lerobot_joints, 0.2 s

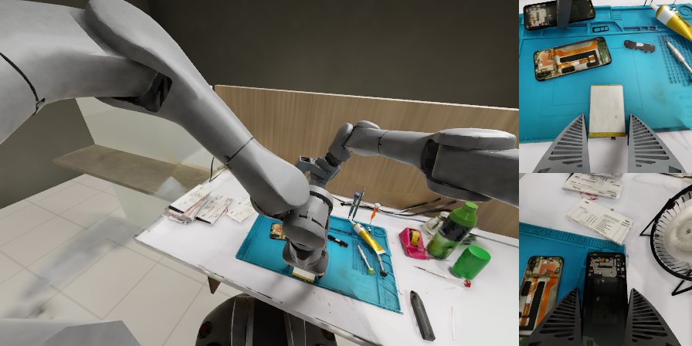R joints -8 -25 -91 -41 29 -15 65, 406 -102 29, 8 44 -89, 99 -14 2, 85. L joints -25 4 130 -120 -160 -12 49, 137 -101 22, 33 -15 -93, -40 -92 0, 73. Base. Camera -236 28 569, 86 1 -52, 1 -100 1
{"right_j1.pos": -7.6, "right_j2.pos": -24.9, "right_j3.pos": -90.6, "right_j4.pos": -41.2, "right_j5.pos": 29.2, "right_j6.pos": -14.7, "right_j7.pos": 65.2, "right_grip.pos": 71, "left_j1.pos": -24.6, "left_j2.pos": 3.7, "left_j3.pos": 129.9, "left_j4.pos": -120.2, "left_j5.pos": -160.4, "left_j6.pos": -11.8, "left_j7.pos": 48.8, "left_grip.pos": 61, "forward.pos": 0.0, "left.pos": 0.0, "turn_left.pos": 0.0}

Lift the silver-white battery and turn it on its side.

{"right_j1.pos": -7.7, "right_j2.pos": -24.7, "right_j3.pos": -90.6, "right_j4.pos": -40.5, "right_j5.pos": 29.3, "right_j6.pos": -14.6, "right_j7.pos": 65.3, "right_grip.pos": 61, "left_j1.pos": -24.6, "left_j2.pos": 3.7, "left_j3.pos": 129.9, "left_j4.pos": -120.2, "left_j5.pos": -160.4, "left_j6.pos": -11.8, "left_j7.pos": 48.8, "left_grip.pos": 52, "forward.pos": 0.0, "left.pos": -0.1, "turn_left.pos": 0.0}
